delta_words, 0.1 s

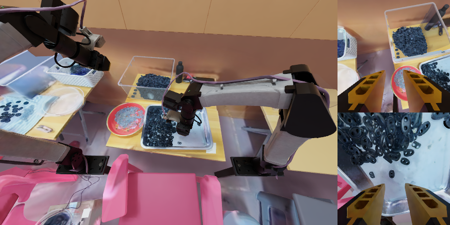R 77 503 245, -1 100 1, 33 0 94, 40. L -290 286 441, 17 81 57, 96 0 -29, 35. Camera 558, 0 83 56, 100 0 0

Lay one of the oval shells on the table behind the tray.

R right 2 down 2 near 3 tipnear 1 tipright 1 close 1 L right 0 close 1
